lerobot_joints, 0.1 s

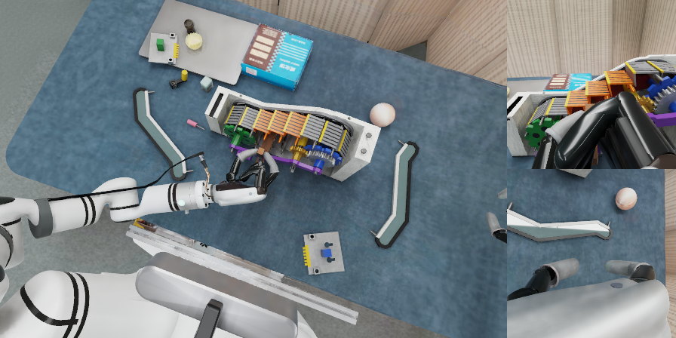R joints -27 -81 64 -93 44 -36 201, 349 -408 218, 43 40 -81, 88 -1 47, 30, tips 3 97 123, -8 125 146, -14 81 85, -30 80 74, -46 82 66. L joints -8 -113 -29 -69 170 58 91, 323 38 154, 98 -7 -17, -7 -100 -1, 12, tips 7 100 116, 27 112 141, 22 86 74, 40 82 70, 57 84 62. Camera 138 -5 751, 24 8 -97, 33 -94 1
{"right_j1.pos": -26.8, "right_j2.pos": -81.1, "right_j3.pos": 64.5, "right_j4.pos": -93.3, "right_j5.pos": 44.2, "right_j6.pos": -36.4, "right_j7.pos": 200.7, "right_grip.pos": 30, "right_thumb_x.pos": 2.8, "right_thumb_y.pos": 97.2, "right_thumb_z.pos": 123.0, "right_index_x.pos": -7.5, "right_index_y.pos": 124.7, "right_index_z.pos": 145.9, "right_middle_x.pos": -13.6, "right_middle_y.pos": 80.8, "right_middle_z.pos": 85.4, "right_ring_x.pos": -29.8, "right_ring_y.pos": 80.4, "right_ring_z.pos": 74.2, "right_little_x.pos": -46.4, "right_little_y.pos": 81.9, "right_little_z.pos": 66.3, "left_j1.pos": -7.7, "left_j2.pos": -112.6, "left_j3.pos": -28.9, "left_j4.pos": -68.9, "left_j5.pos": 170.2, "left_j6.pos": 58.0, "left_j7.pos": 91.0, "left_grip.pos": 13, "left_thumb_x.pos": 6.6, "left_thumb_y.pos": 99.6, "left_thumb_z.pos": 115.9, "left_index_x.pos": 27.2, "left_index_y.pos": 112.0, "left_index_z.pos": 141.1, "left_middle_x.pos": 21.6, "left_middle_y.pos": 86.0, "left_middle_z.pos": 73.6, "left_ring_x.pos": 40.4, "left_ring_y.pos": 81.7, "left_ring_z.pos": 69.7, "left_little_x.pos": 56.8, "left_little_y.pos": 83.9, "left_little_z.pos": 61.6}

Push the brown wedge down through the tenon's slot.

{"right_j1.pos": -26.8, "right_j2.pos": -81.1, "right_j3.pos": 64.5, "right_j4.pos": -93.3, "right_j5.pos": 44.2, "right_j6.pos": -36.4, "right_j7.pos": 200.7, "right_grip.pos": 34, "right_thumb_x.pos": 2.8, "right_thumb_y.pos": 97.3, "right_thumb_z.pos": 122.7, "right_index_x.pos": -7.5, "right_index_y.pos": 123.9, "right_index_z.pos": 145.7, "right_middle_x.pos": -13.6, "right_middle_y.pos": 80.8, "right_middle_z.pos": 85.4, "right_ring_x.pos": -29.8, "right_ring_y.pos": 80.4, "right_ring_z.pos": 74.2, "right_little_x.pos": -46.5, "right_little_y.pos": 81.8, "right_little_z.pos": 66.5, "left_j1.pos": -9.8, "left_j2.pos": -112.3, "left_j3.pos": -26.2, "left_j4.pos": -67.6, "left_j5.pos": 165.8, "left_j6.pos": 59.3, "left_j7.pos": 94.0, "left_grip.pos": 0, "left_thumb_x.pos": 6.7, "left_thumb_y.pos": 99.4, "left_thumb_z.pos": 116.3, "left_index_x.pos": 27.2, "left_index_y.pos": 112.1, "left_index_z.pos": 141.1, "left_middle_x.pos": 21.6, "left_middle_y.pos": 86.0, "left_middle_z.pos": 73.6, "left_ring_x.pos": 40.4, "left_ring_y.pos": 81.7, "left_ring_z.pos": 69.7, "left_little_x.pos": 56.8, "left_little_y.pos": 83.9, "left_little_z.pos": 61.7}
